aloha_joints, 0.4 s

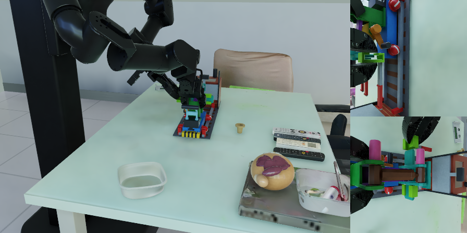R joints -47 -30 77 -92 -23 27 36, 376 84 119, -4 69 -72, 100 6 1, 42. L joints -41 60 -114 -127 -112 24 -75, 276 188 117, 68 5 -73, -8 100 0, 18. Camera 648 -1114 556, -26 89 -37, 96 28 0
[-0.723, 1.052, -1.993, -2.218, -1.947, 0.425, -1.302, 0.17, -0.818, -0.521, 1.340, -1.608, -0.402, 0.477, 0.623, 0.40]

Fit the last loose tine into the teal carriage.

[-0.731, 1.058, -1.992, -2.223, -1.943, 0.408, -1.287, 0.00, -0.818, -0.521, 1.340, -1.608, -0.402, 0.477, 0.623, 0.00]
